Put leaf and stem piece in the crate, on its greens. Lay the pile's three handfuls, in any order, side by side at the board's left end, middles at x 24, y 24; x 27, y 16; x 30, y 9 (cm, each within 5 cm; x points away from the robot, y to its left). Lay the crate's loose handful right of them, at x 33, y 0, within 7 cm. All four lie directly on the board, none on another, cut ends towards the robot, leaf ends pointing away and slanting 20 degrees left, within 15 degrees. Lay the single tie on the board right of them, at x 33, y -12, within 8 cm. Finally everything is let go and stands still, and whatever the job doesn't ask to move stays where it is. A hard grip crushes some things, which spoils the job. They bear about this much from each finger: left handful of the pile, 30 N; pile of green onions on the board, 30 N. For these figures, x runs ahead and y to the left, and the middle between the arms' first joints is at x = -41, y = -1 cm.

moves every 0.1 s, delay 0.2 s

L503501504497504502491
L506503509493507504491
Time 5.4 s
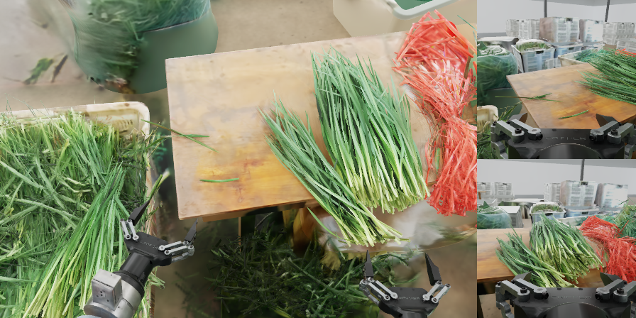C562 R574701312505529596600498496104e560676149 L470705332533531589594500465104e420678180

L509500517491512507475e461512548
L513500521488516509479e451512566
L514500524488517511468
L514501525487517510478
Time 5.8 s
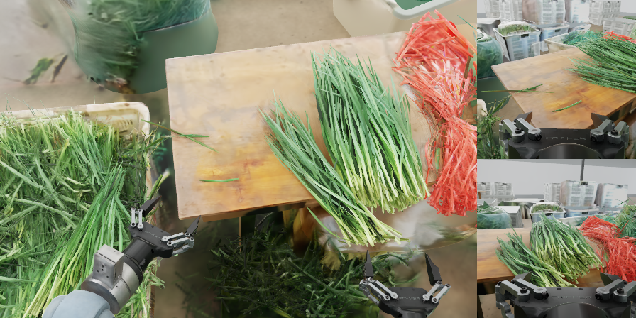C562 R574701312505529596600498496104e560676149 L474708336544548576586502450080e406677198

L512504524487518510468e394414632
L507512523484519514477e423399634
L501513526488520515479e465419607
L500512527493521513489e492444579
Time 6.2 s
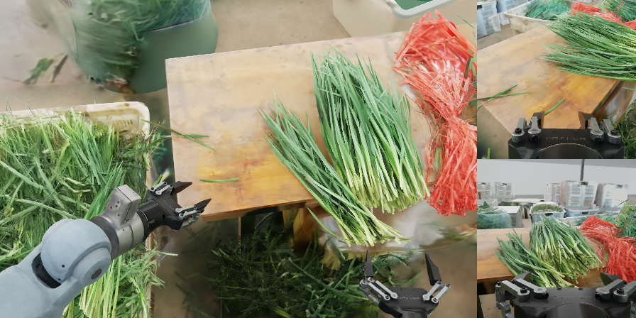C562 R574701312505529596600498496104e560676149 L483709342554563556573499432048e382665233

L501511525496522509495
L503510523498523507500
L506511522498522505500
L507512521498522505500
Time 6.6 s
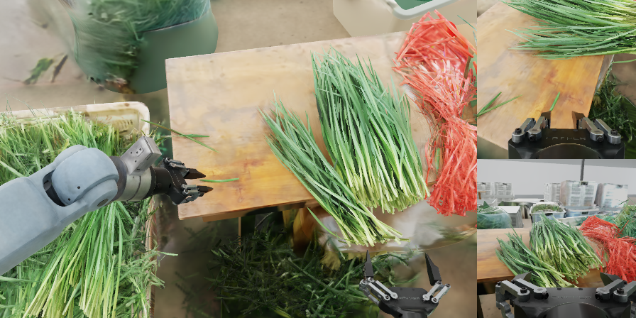C562 R574701312505529596600498496104e560676149 L486714350558577527542501409033e379645267

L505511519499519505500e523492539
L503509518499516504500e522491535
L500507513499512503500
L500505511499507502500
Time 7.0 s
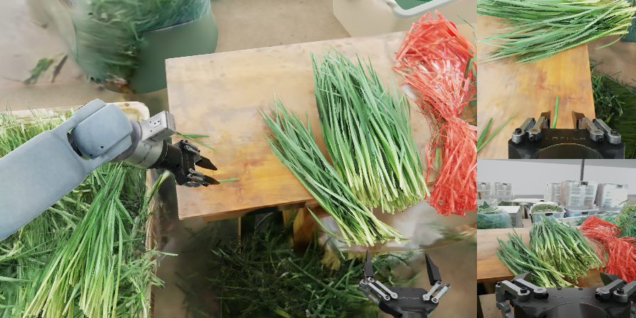C562 R574701312505529596600498496104e560676149 L490719356558581508513500401033e387644281

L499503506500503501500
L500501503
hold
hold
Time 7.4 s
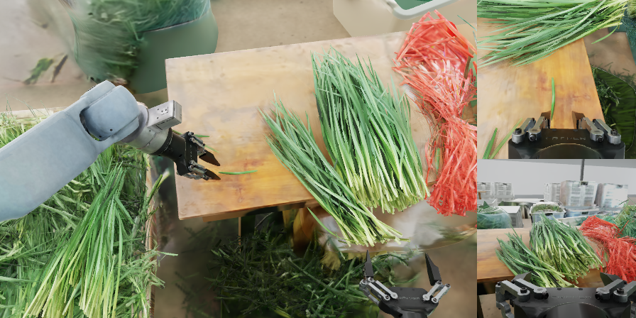C562 R574701312505529596600498496104e560676149 L491720358558582503506500400033e392643286

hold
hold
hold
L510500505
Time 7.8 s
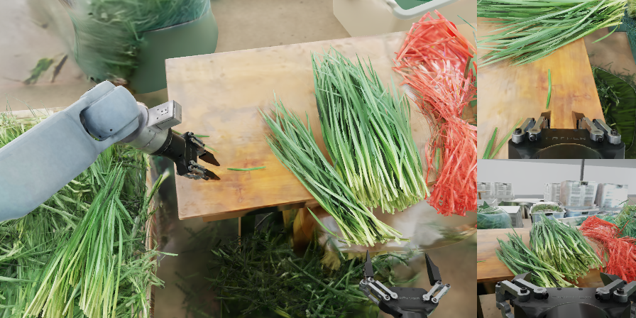C562 R574701312505529596600498496104e560676149 L490720358558582504506500400033e393643287

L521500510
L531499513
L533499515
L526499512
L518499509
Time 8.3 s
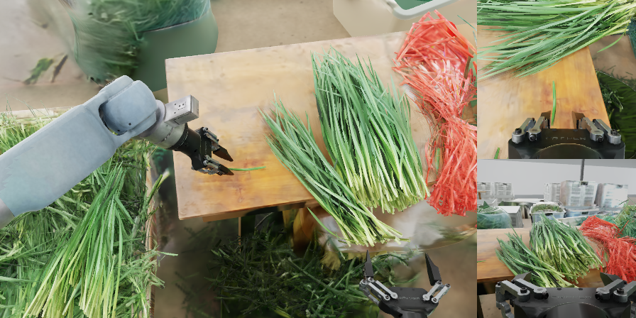C562 R574701312505529596600498496104e560676149 L501720362558582504506500400033e399645291

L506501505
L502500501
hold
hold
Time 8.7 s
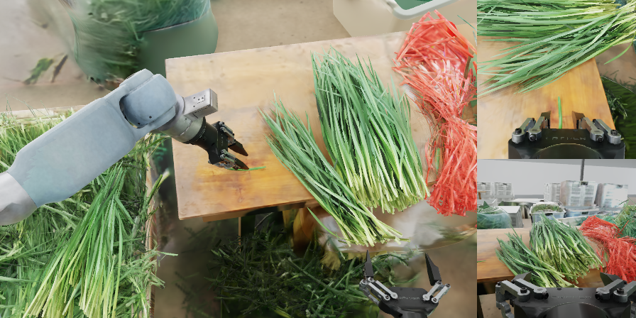C562 R574701312505529596600498496104e560676149 L506720364558582504506500400033e404646294

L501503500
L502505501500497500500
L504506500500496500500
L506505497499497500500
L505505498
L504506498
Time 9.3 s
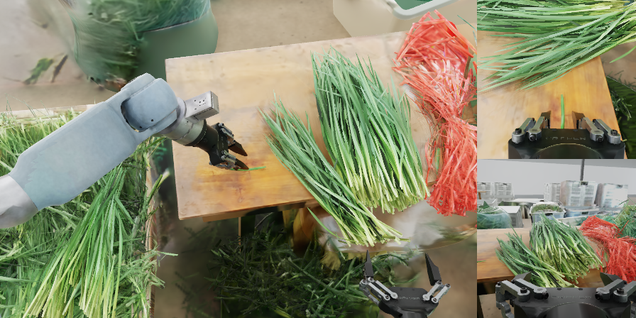C562 R574701312505529596600498496104e560676149 L506722365557582506511501401033e404647294

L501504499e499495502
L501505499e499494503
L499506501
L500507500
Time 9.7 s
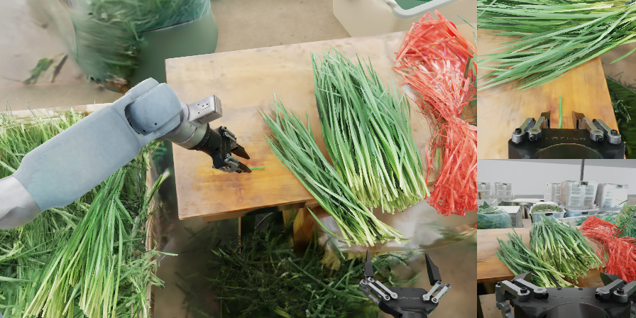C562 R574701312505529596600498496104e560676149 L507724365557582506511500401033e404647294

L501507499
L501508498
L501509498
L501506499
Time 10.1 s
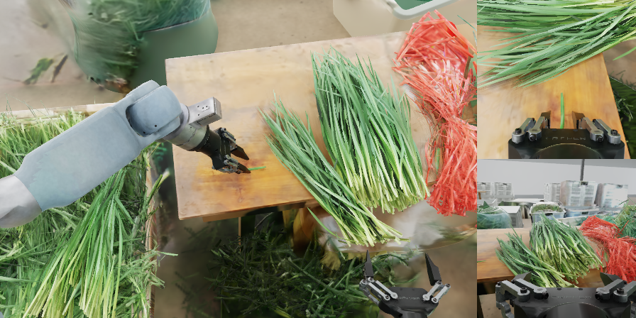C562 R574701312505529596600498496104e560676149 L507726365557582506511500401033e405647295

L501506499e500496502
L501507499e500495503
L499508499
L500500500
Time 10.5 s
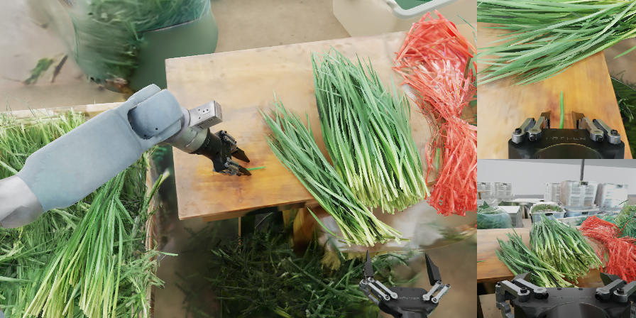C562 R574701312505529596600498496104e560676149 L508728365558581506511500401033e405647295

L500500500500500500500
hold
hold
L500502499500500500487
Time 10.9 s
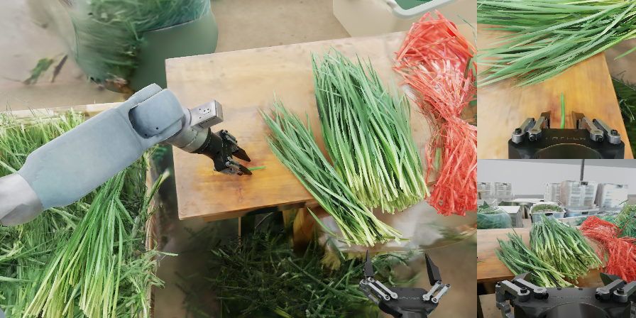C562 R574701312505529596600498496104e560676149 L508728365558581507510501401033e405646295

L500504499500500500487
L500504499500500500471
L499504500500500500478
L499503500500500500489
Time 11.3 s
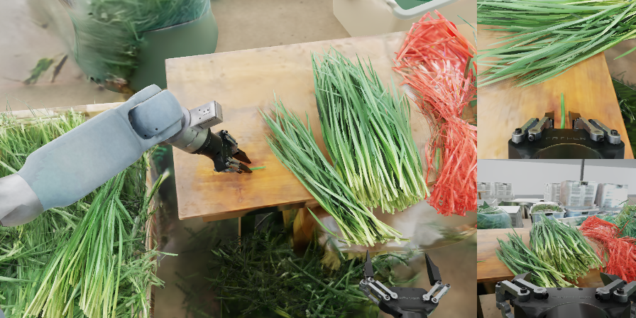C562 R574701312505529596600498496104e560676149 L508728365558581507510501401012e405646295

L499503499500500500495
L499503499499500501495
L499503499499500501495
L499491500
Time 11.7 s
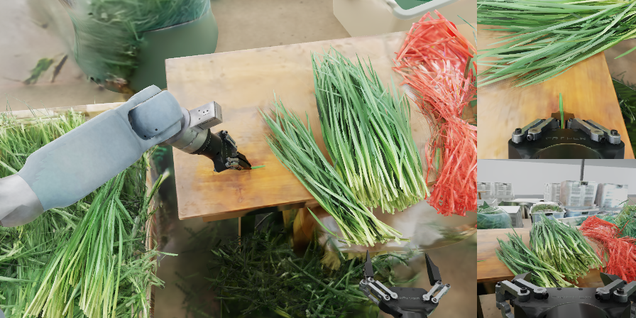C562 R574701312505529596600498496104e560676149 L508728365558581506510501401006e405646295

L499479499
L501480500
L504488501
L503497499
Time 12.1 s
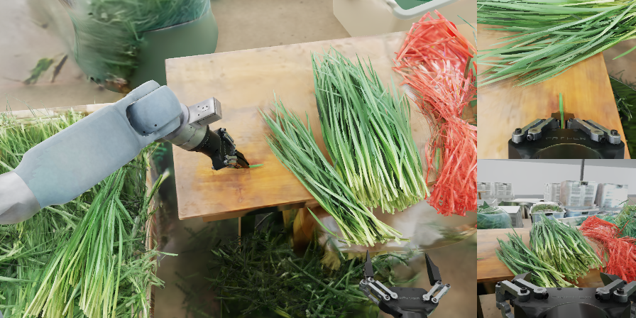C562 R574701312505529596600498496104e560676149 L507724366557582506511501401006e404645296

L502497499
L502497499
L502497499
L502498500
L501498500
hold
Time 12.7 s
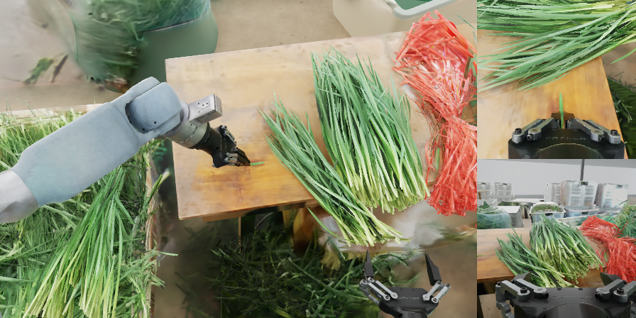C562 R574701312505529596600498496104e560676149 L508724365557582506510500401006e404644296

hold
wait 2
L491499498501494499495
L481499497501489499495
L466501491500482500495
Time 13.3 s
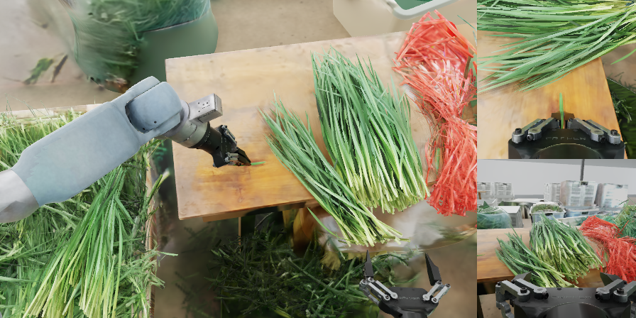C562 R574701312505529596600498496104e560676149 L507722366558581509514501401006e401644293

L460499489501477499495
L455498486501476499495
L456498484500476499495e465491460
L456498485501476498495e468485463
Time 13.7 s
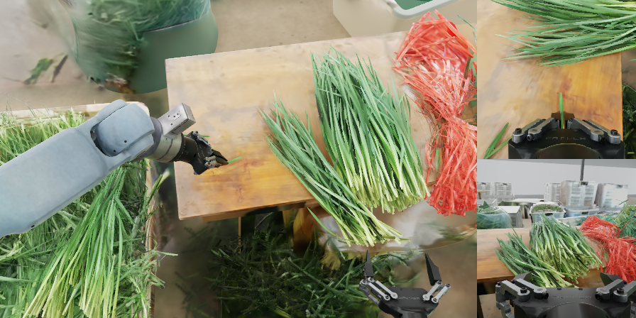C562 R574701312505529596600498496104e560676149 L490722364553580528545502411006e388644280

L454499486501477499495
L455500485501476499495
L456498487501475499495
L456499485500476499495
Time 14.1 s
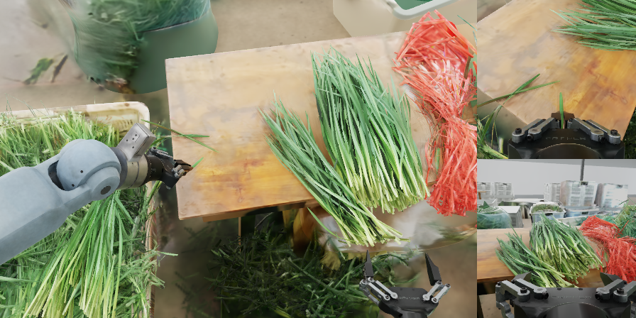C562 R574701312505529596600498496104e560676149 L470720361540578547575502434006e376640266

L455498487501476500495e486477480
L454500488501475500495e488478484
L456502486501476499495
L455505487500476499495
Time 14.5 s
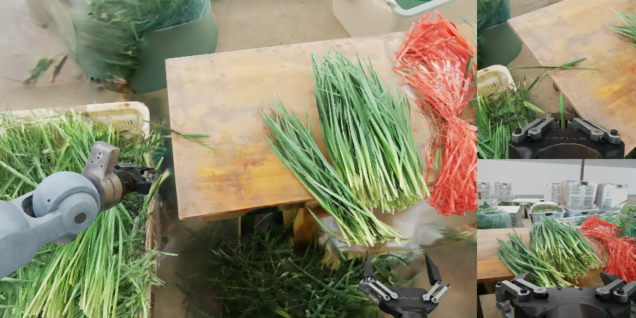C562 R574701312505529596600498496104e560676149 L450719358521577560594501466006e370633257

L454506488500475500495
L450509488501483500495
L446513486500492500495
L436521485499496501495
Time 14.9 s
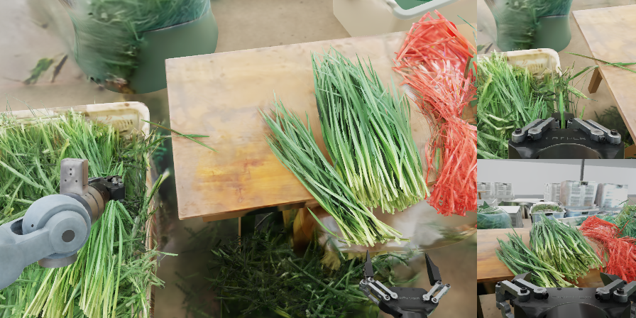C562 R574701312505529596600498496104e560676149 L432720354503576565600499497006e367625252

L435526485
L433530485
L433530485
L433530485
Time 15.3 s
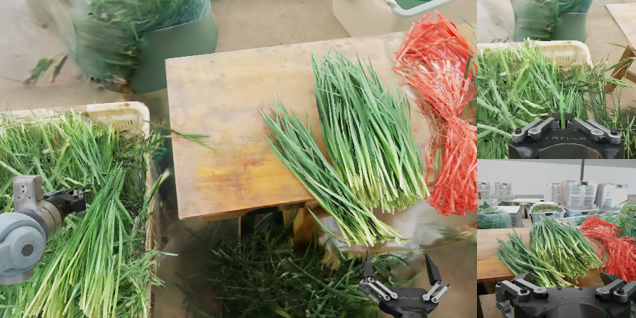C562 R574701312505529596600498496104e560676149 L409728350502576565600498499006e364614247

L432530485
L435531486
L436531486
L454535490
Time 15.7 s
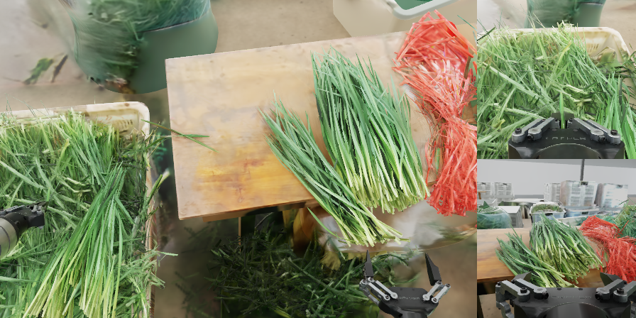C562 R574701312505529596600498496104e560676149 L385740346502576565600498500006e364611246

L468539493
L486533496
L490526496
L495513499
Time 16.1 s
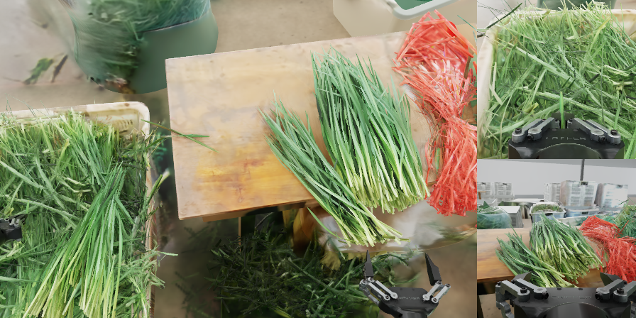C562 R574701312505529596600498496104e560676149 L372753344501576565600499500006e364618247

L497506497
L496501499
L497501499
L497501498
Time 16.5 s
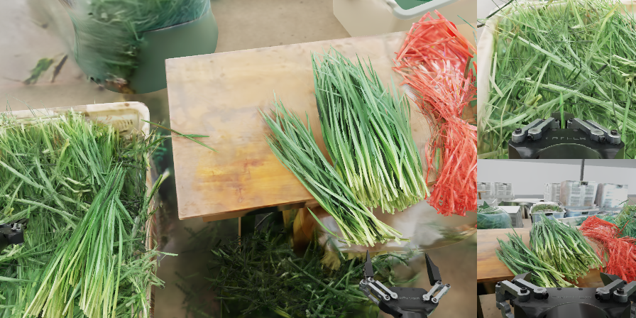C562 R574701312505529596600498496104e560676149 L372756344500576565600499501006e365622248

L498501498
L498501499
hold
hold
hold
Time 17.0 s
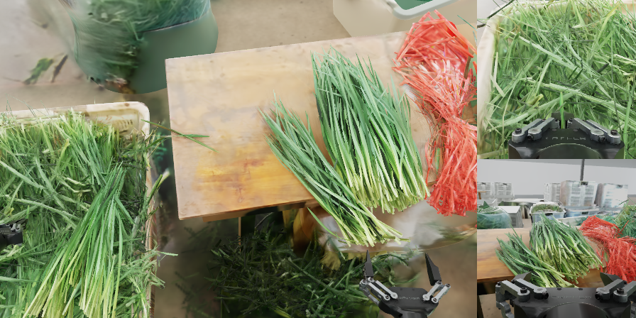C562 R574701312505529596600498496104e560676149 L371756344500576565600499500006e365622248

hold
L500500499500500500526
L500500499500500500526
L508487503499497500521
L516475506499495499506
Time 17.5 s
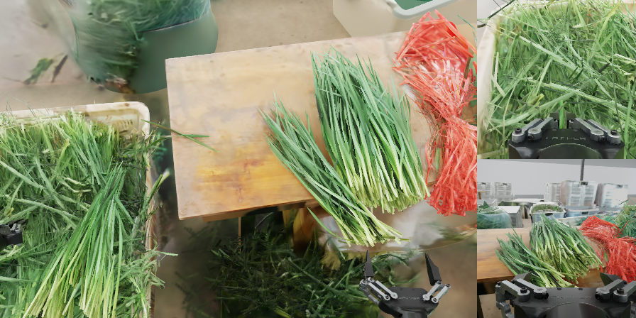C562 R574701312505529596600498496104e560676149 L371757343500576565600500500017e365621248

L534458514499494497500
L543452515498492497500
L556453522497487496500
L562462522496482495500
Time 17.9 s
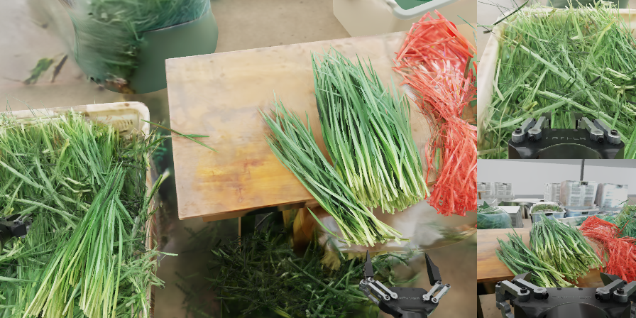C562 R574701312505529596600498496104e560676149 L377746345494579562599500510030e364616247

L569466525496481493500
L568469525496481494500
L567470528496481494500
L568472527496481494500
